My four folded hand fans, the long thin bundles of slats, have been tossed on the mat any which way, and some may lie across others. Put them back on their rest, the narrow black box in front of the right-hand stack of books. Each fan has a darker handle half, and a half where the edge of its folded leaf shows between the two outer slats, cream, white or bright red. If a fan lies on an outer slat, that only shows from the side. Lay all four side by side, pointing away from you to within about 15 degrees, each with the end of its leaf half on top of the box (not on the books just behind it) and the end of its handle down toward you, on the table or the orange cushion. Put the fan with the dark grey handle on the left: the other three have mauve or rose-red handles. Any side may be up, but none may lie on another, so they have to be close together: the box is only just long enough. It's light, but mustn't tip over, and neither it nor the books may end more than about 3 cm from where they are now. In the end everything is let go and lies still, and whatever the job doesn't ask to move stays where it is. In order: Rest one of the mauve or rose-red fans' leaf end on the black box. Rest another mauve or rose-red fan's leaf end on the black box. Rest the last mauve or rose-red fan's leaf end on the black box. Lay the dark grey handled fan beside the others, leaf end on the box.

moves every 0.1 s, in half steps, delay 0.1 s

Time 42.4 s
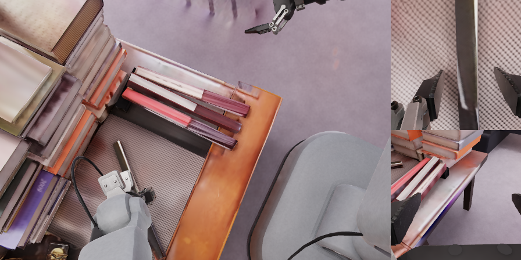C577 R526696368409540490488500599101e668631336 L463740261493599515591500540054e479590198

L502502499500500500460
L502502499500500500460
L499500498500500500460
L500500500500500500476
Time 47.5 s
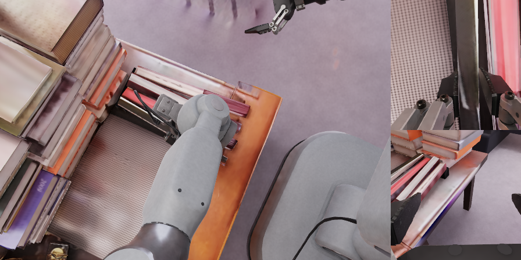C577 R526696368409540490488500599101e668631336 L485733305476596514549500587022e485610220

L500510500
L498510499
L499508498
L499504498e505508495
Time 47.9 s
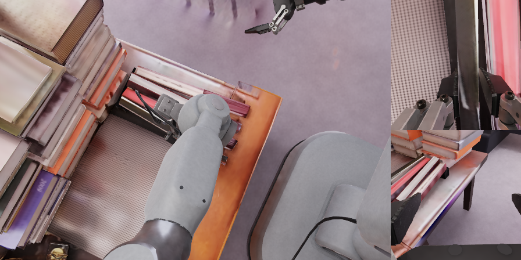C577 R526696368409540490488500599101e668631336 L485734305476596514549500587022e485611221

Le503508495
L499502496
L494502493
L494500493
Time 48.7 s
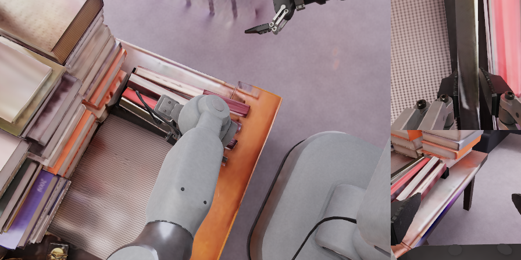C577 R526696368409540490488500599101e668631336 L485735305476596513549500587022e486612220

L500500500500500500508
L500500500500500500506
hold
hold
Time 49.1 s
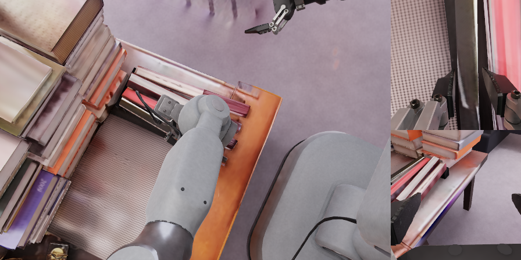C577 R526696368409540490488500599101e668631336 L485735305476596513549500587030e485612220

hold
L500476500
L500452500
L506424492
L514408477
L526420458e490474432
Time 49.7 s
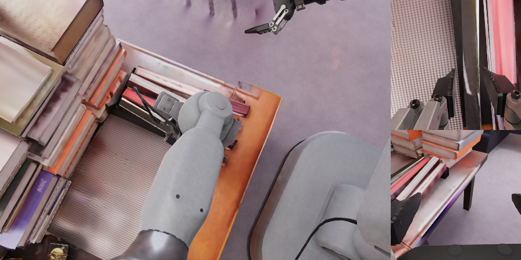C577 R526696368409540490488500599101e668631336 L485724302475596512548501587030e483608216

L533438447e496484424
L536464449
L527478463
L517484472
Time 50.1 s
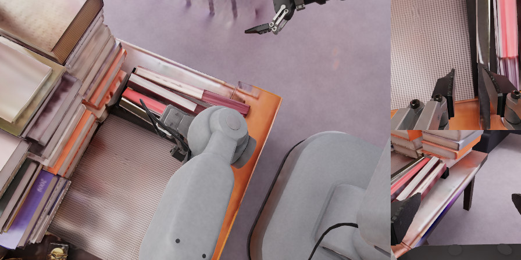C577 R526696368409540490488500599101e668631336 L490713292476596513549500587030e482603204

L514490475
L511492480
L508494483
L506496486
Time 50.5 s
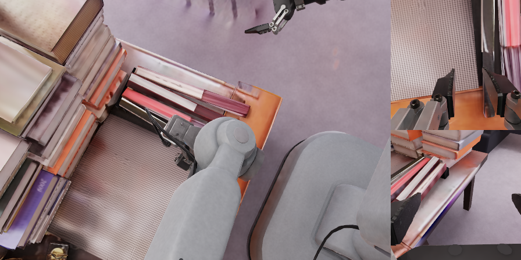C577 R526696368409540490488500599101e668631336 L492711287476596513549500587030e482602199

L505496488
L506496486
L506494486
L506496490
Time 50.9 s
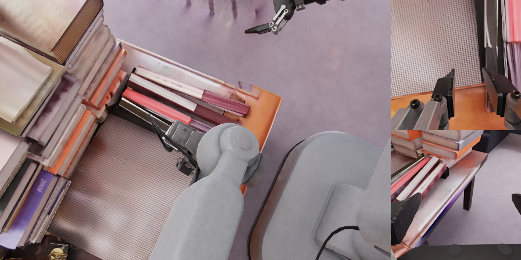C577 R526696368409540490488500599101e668631336 L493710285476596514549500587030e482601197

hold
hold
hold
hold
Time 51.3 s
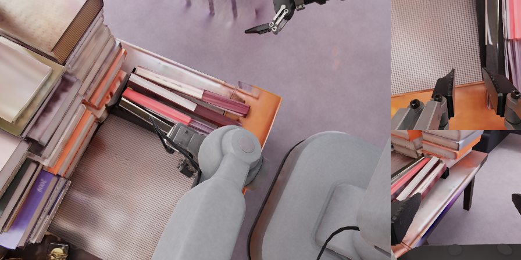C577 R526696368409540490488500599101e668631336 L494710284476596514549500587030e482601196

hold
hold
hold
hold
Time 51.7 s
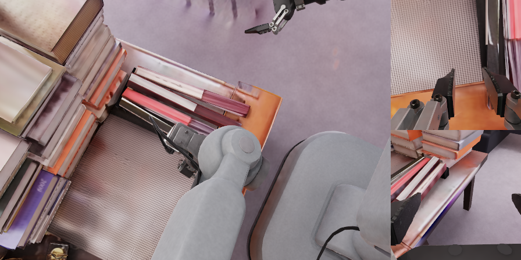C577 R526696368409540490488500599101e668631336 L494710284476596513549500587030e482601196

hold
hold
hold
hold
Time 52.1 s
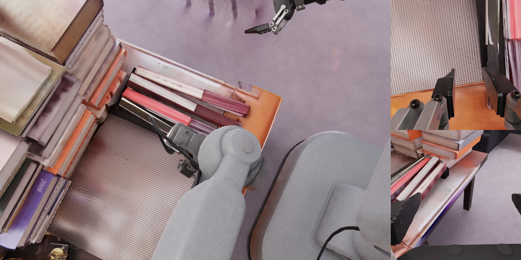C577 R526696368409540490488500599101e668631336 L494710284476596513549500587030e482601196

hold
hold
hold
hold
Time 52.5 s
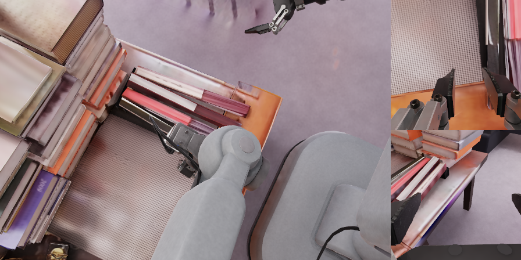C577 R526696368409540490488500599101e668631336 L494710284476596513549500587030e482601196

done
